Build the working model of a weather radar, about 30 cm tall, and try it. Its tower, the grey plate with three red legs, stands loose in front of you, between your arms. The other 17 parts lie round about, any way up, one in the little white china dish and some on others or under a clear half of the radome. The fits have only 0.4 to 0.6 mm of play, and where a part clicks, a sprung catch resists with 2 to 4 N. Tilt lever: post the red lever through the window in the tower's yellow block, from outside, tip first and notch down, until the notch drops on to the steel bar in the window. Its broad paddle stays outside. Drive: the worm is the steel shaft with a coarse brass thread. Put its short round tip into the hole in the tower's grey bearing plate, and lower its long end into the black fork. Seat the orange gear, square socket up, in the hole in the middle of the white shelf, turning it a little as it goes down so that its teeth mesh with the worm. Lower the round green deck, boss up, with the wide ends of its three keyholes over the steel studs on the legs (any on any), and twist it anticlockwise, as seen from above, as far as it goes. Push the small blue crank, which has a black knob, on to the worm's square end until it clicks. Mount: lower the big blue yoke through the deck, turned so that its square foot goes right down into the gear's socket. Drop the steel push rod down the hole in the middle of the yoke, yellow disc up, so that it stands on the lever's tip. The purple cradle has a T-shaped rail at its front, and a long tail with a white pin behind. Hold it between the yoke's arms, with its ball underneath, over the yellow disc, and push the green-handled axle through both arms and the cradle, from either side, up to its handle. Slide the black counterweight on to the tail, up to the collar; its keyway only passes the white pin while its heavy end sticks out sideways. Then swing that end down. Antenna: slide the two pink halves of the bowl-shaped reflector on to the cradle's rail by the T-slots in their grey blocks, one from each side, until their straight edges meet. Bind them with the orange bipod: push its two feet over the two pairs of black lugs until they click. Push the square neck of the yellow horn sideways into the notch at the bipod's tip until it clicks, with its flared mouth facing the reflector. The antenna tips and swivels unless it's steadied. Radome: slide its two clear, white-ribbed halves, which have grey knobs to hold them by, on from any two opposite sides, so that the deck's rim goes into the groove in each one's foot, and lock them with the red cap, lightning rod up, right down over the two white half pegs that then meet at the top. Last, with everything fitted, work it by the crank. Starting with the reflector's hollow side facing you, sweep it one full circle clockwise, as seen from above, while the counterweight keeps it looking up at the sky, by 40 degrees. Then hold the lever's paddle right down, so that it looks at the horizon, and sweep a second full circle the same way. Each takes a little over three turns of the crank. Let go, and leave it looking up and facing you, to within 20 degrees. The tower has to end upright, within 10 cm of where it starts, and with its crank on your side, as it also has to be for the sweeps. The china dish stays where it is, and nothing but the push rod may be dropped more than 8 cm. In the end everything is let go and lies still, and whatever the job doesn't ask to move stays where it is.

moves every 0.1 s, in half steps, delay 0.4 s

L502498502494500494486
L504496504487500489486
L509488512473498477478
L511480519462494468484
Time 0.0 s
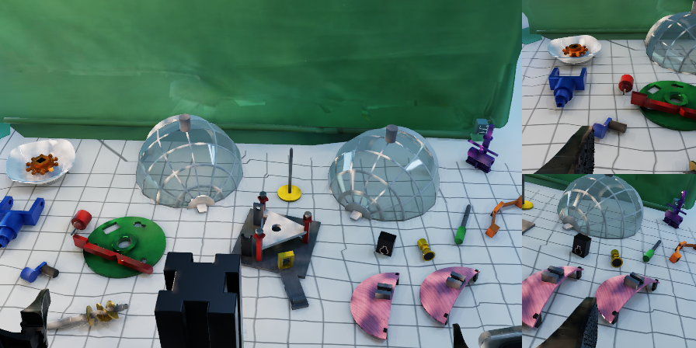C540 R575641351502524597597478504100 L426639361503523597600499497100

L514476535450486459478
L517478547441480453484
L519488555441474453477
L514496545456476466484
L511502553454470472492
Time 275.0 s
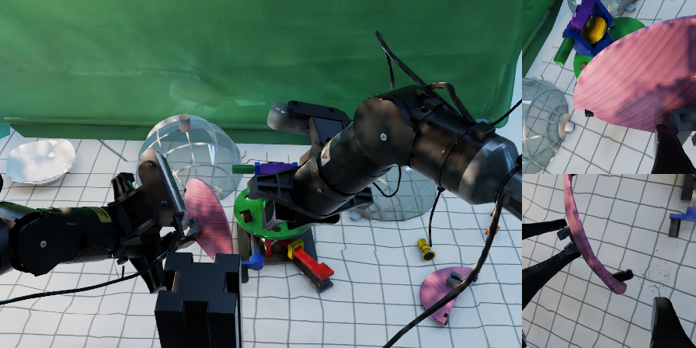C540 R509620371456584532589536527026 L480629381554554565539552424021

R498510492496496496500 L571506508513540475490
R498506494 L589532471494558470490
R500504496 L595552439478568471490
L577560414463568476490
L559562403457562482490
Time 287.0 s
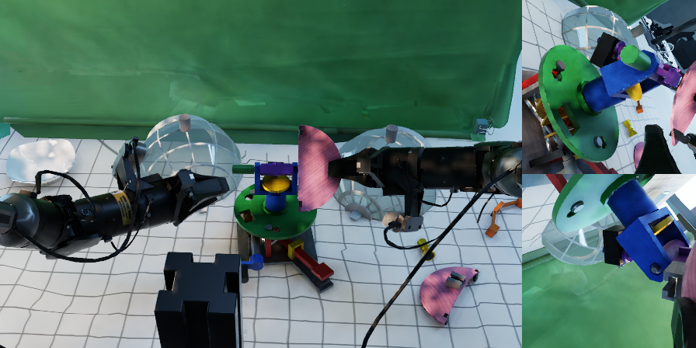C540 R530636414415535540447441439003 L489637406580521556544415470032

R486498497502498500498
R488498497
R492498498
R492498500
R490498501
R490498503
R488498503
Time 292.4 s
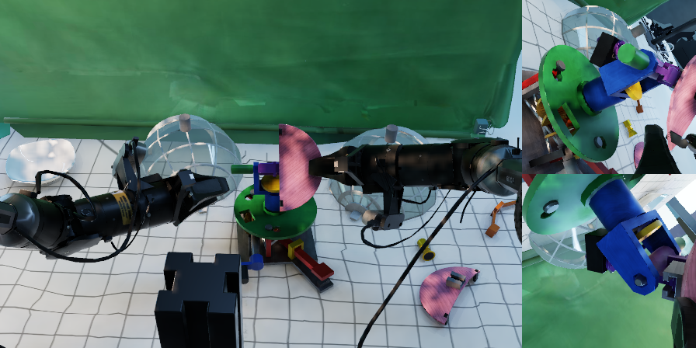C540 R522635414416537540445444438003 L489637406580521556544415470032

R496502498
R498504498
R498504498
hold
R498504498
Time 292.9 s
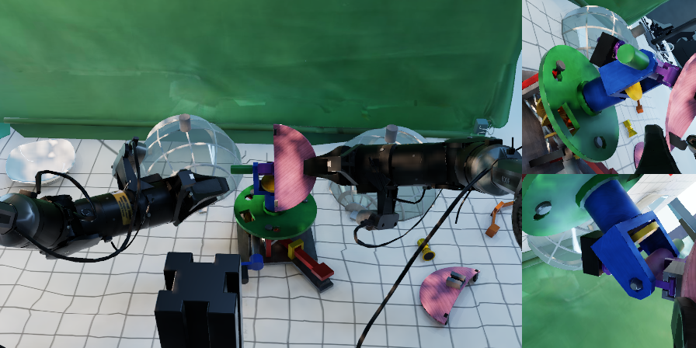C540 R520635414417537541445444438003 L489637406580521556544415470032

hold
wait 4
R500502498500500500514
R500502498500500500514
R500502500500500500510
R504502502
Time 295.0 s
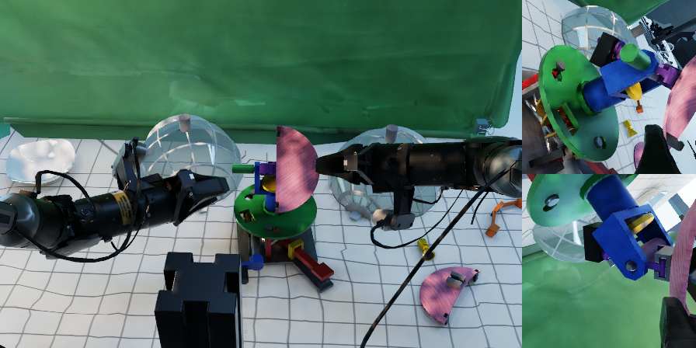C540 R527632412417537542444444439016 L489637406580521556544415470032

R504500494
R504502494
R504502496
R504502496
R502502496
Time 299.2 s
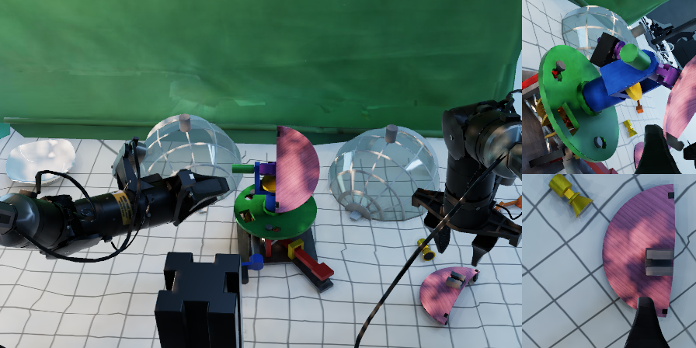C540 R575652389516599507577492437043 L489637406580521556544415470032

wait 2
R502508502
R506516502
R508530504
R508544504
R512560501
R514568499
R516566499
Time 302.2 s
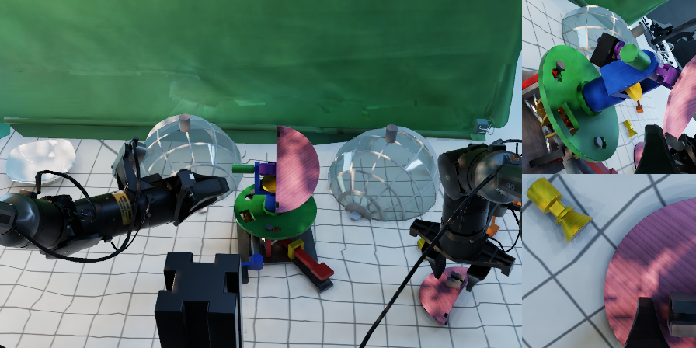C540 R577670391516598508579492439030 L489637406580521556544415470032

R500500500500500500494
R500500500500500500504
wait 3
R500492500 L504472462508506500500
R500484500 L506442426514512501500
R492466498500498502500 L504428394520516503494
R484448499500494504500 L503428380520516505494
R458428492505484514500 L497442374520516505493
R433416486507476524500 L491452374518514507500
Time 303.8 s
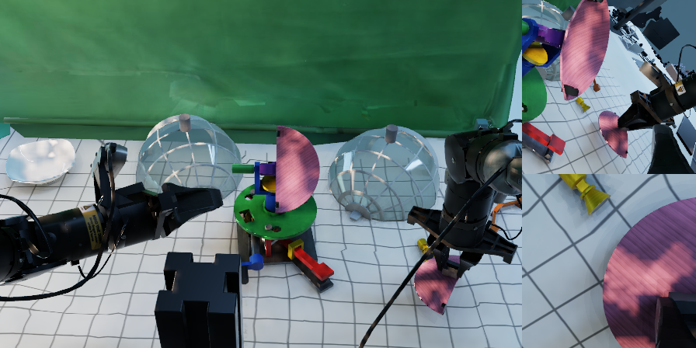C540 R572660389508599510583499445022 L489618380586512549540424449023

R357412458531438548500 L496510494
R354410472537440546500 L496510496
R353408484541442548500 L498510496
R356402498547448548500 L498506498
R358396504551452549500 L498504498
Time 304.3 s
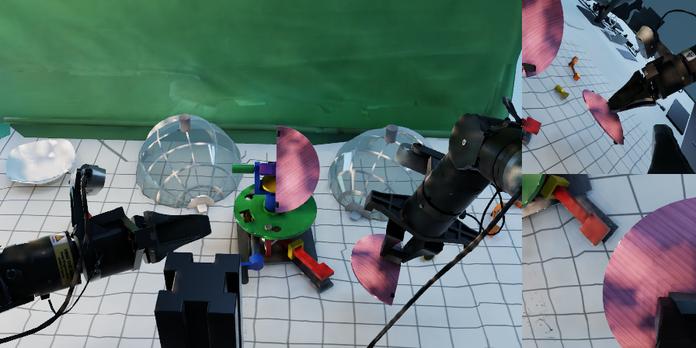C540 R546644382471593521593533482022 L487614366589509546538429440023

R374394505551462545500
R390394506548468541500
R420412504540478532500
R442428503531484524500
R466450502519492515500
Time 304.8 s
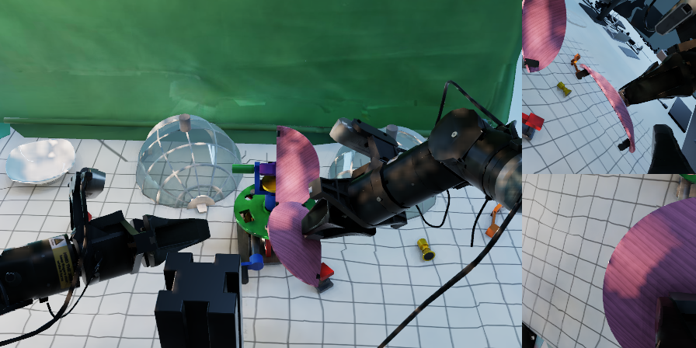C540 R515627379432569525573561530022 L487616366588510546539430441023

R480464501513496509500
R488474501508498506500
R490476501506498504500
R490476499506498504500
R490476499506498506500
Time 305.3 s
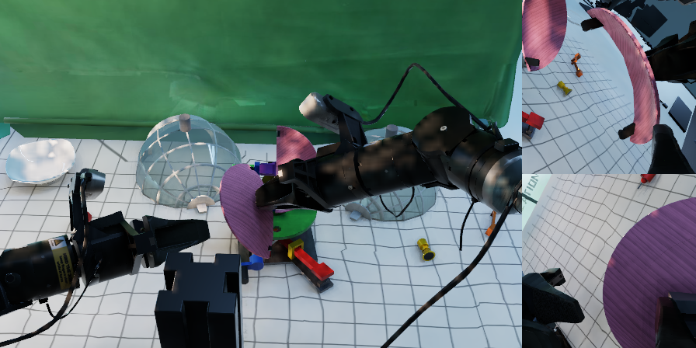C540 R505618380421555528561563547022 L487616366588510546539430441023

R492482498
R496486500
R498488500
R500492500
R500496498
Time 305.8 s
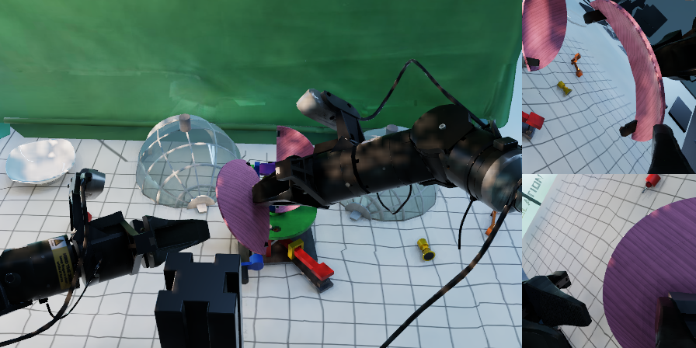C540 R504616380420554528560564549022 L487616366588510546539430441023

hold
hold
hold
hold
L504500506
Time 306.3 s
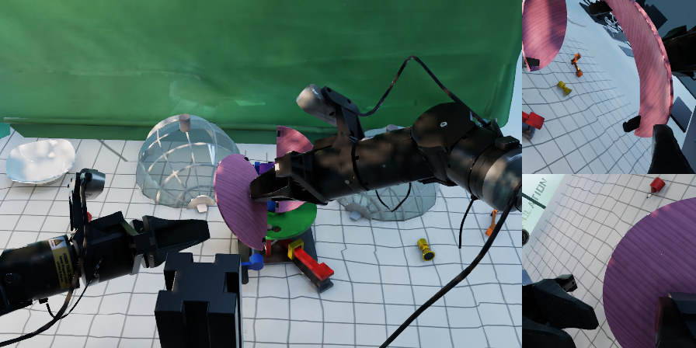C540 R504615380420552529559563550022 L487616366588510546539430441023

L511500509
L521498515
L529496520
L538496528502496500500
L542498530
L538500528
L533498524
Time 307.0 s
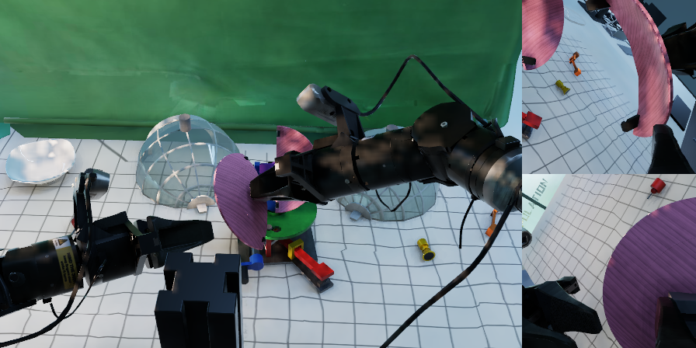C540 R504615380420552529559563550022 L489616366589511545538429441023

L525496519
L517496515
L511494511
L506496508
L506494506
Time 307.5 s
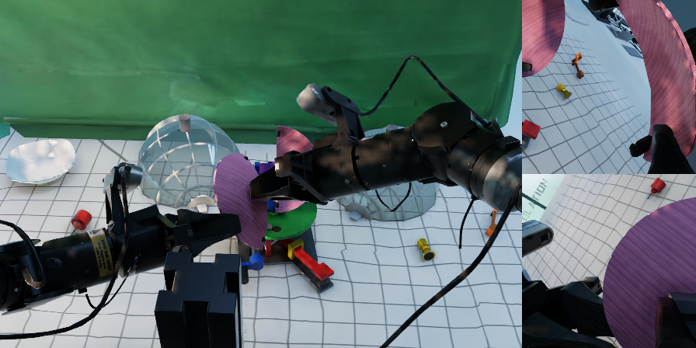C540 R504615380420552529559563550022 L496617370588512546540429442023

L506494506
L504496506
L502496506
L502496504
hold
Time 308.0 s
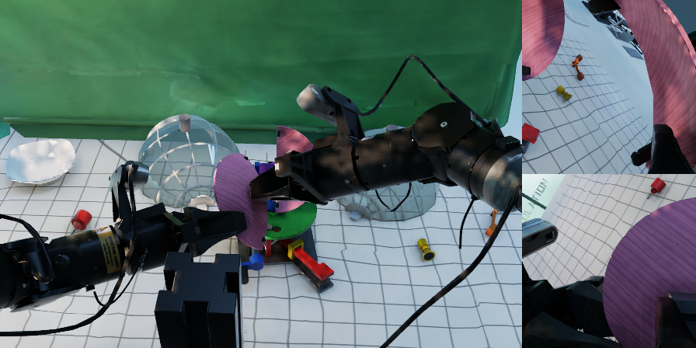C540 R504615380420552529559563550022 L497617371588512546540429441023

hold
hold
hold
L500500500500500500477
L500500500500500500477
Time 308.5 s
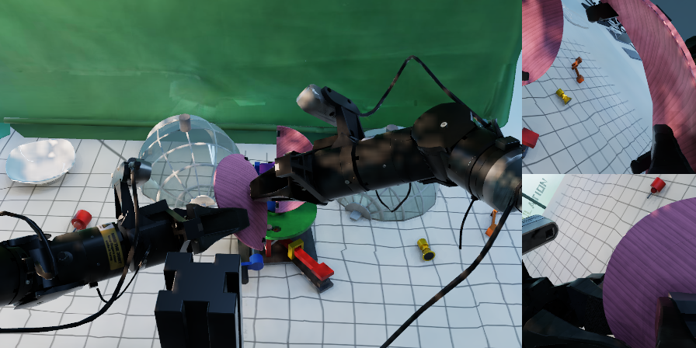C540 R504615380420552529559563550022 L498617372588511547540430441023

L500500500500500500490
hold
hold
hold
hold
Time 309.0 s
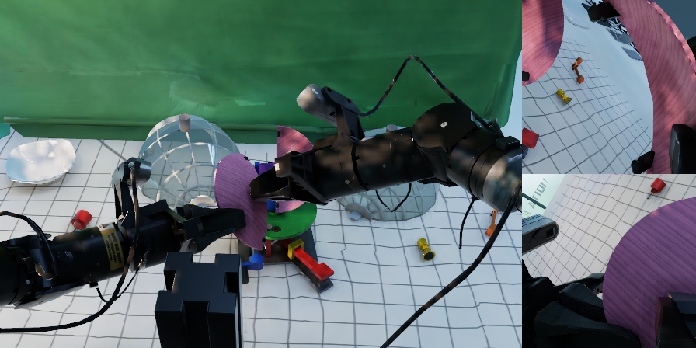C540 R504615380420552529559563550022 L498617372588511547540430441003

hold
hold
hold
R500500500498500500514
R500500502498500500512
R500500500498500500507
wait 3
R506496500
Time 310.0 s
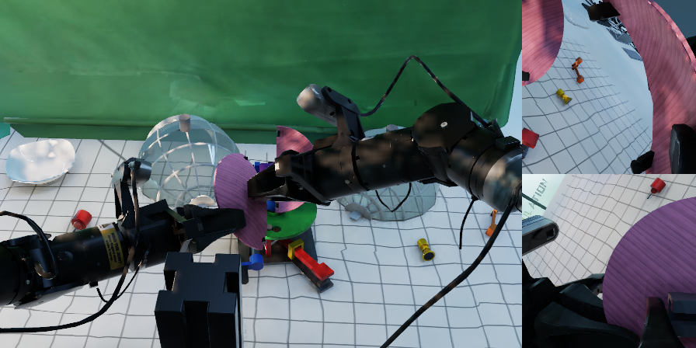C540 R504615380420552529559564549033 L498617372588511547540430441003

R512494499
R526482493
R541472488
R551462483
R553460479
R545466480
R537474482
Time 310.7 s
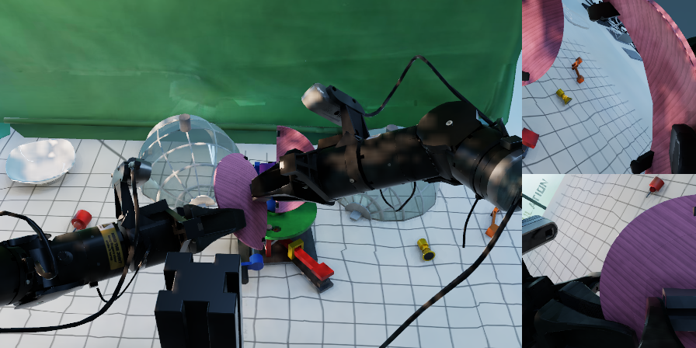C540 R507613379420552529559564549033 L498617372588511547540430441003

R521484489
R512490495
R506494498
R504494500
R504494500
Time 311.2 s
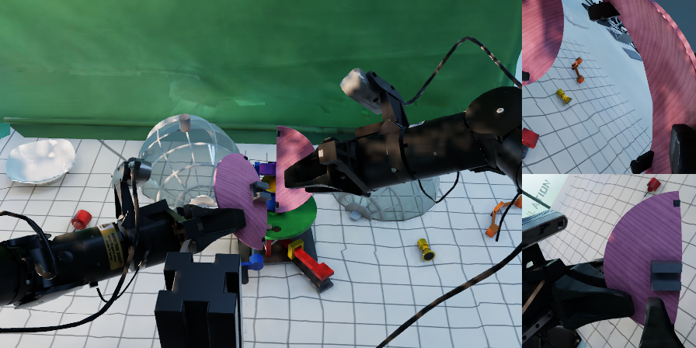C540 R515608376420552528559564549033 L498617372588511547540430441003

R504494500
R504496500
hold
hold
hold
hold
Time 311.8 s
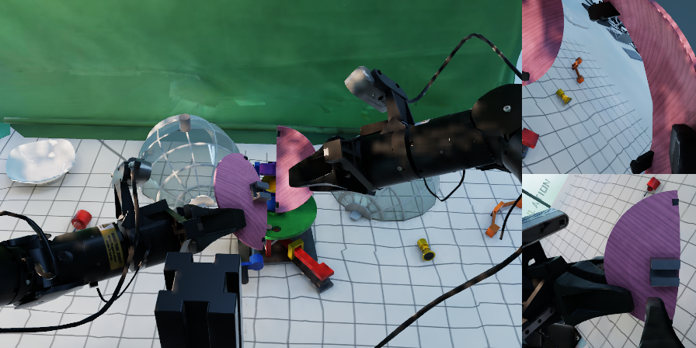C540 R516607376420552529559564549033 L498617372588511547540430441003

R500510508496502500500 L493500516496492500497
R503520514492504502500 L488500533492486498497
R508544532482510509500 L472502568482470495497
R513566547475514513500 L459504596473458491497
R521596561463520520500 L437512622459442488497
R530612570457526526500 L421520632451434485497
R544620574457532528500 L411530627443430479497
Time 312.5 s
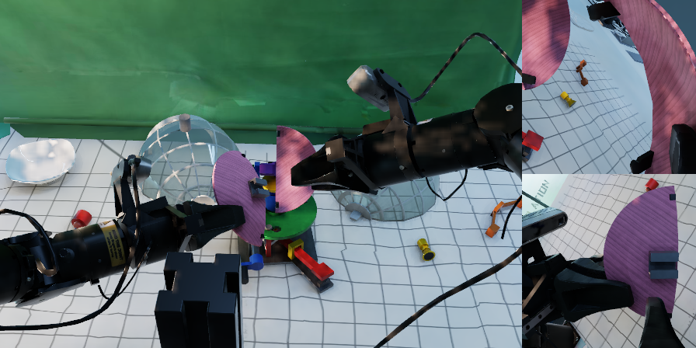C540 R517608377420552529559565547033 L497617376585512551543428445003

R552622575459538528500 L406538617441430475497
R560620569461542528500 L409546599438434471497
R565620563463544526500 L410552583436436469497
R563608549467540522500 L419556564436440463497
R560598539471536518500 L427558550436442461497
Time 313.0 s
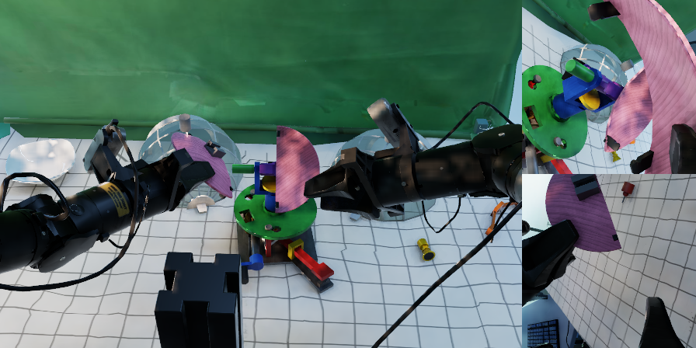C540 R524628391417546530552584516033 L482621401558526577549413493003

R545576524479528513500 L440558535434446458497
R533560514484522509500 L451556525433448456497
R518538505490512505500 L469552512433454452497
R508526502494506502500 L482548503435458447497
R504520498494504500500 L500538496435462443497
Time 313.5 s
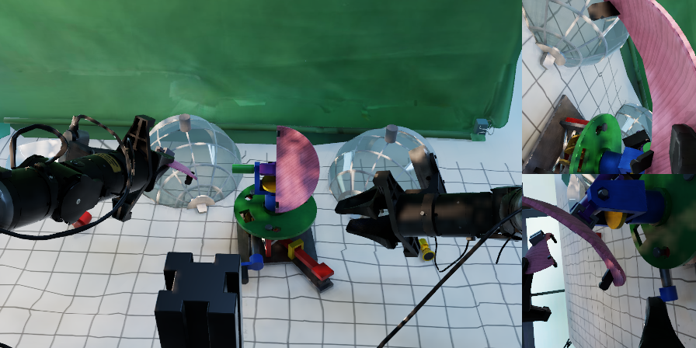C540 R536648401420542542539591485033 L466632415532552579520415548003

R502518496 L514528493435464439497
R502518496 L528510490436470435497
R502518496 L538498490438472431497
R502514496 L550478491440480427497
R500510498 L556462493442484425497
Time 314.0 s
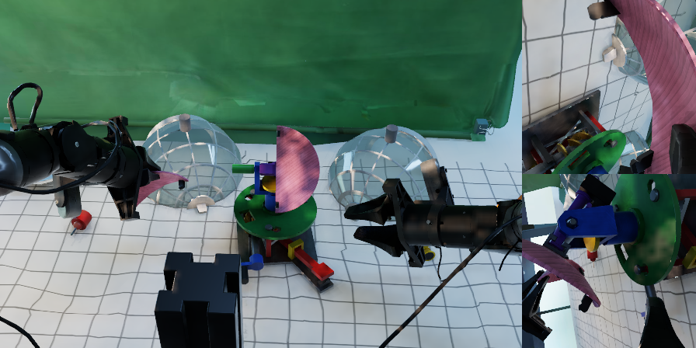C540 R538650402421541545537591482033 L463640417533571562479442578003

R500504498 L566446498446490423497
L572436504450496423497
L576444506458500430497
L578454506465502440497
L570476504476502459497
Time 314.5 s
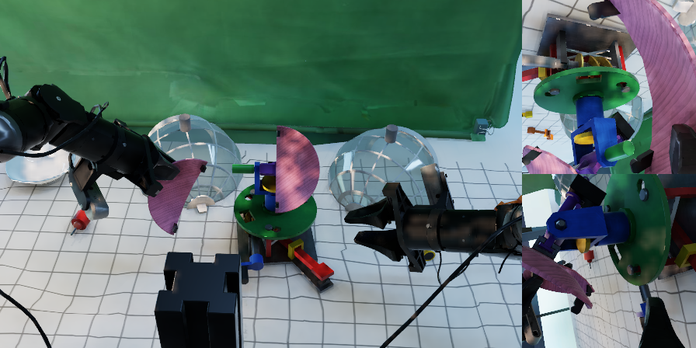C540 R538652401421542545536591479033 L472638417559570539450494586003

L560492501484500473497
L546500496489502485497
L532502496494500492497
L516502497
L506498500
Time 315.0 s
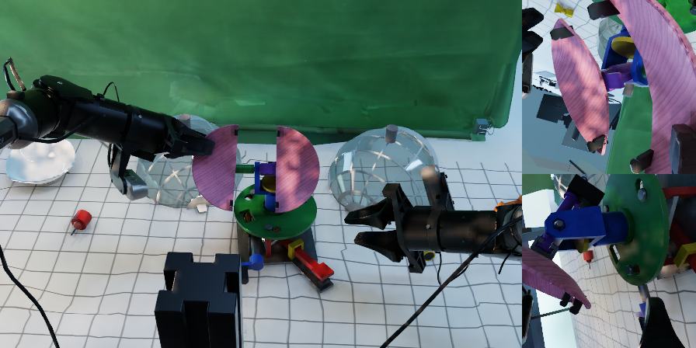C540 R538653401421542545536591479033 L488630420584548526454535582003

hold
hold
hold
hold
hold
